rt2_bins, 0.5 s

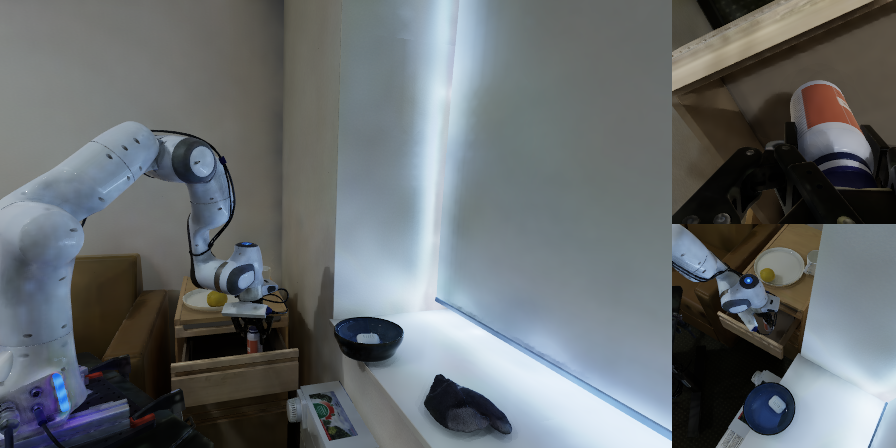R 606 115 140, 13 9 -99, -50 87 1, 49. Camera -203 -854 715, 78 61 -14, 62 -79 1

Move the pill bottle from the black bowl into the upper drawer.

0 129 129 106 128 128 128 229
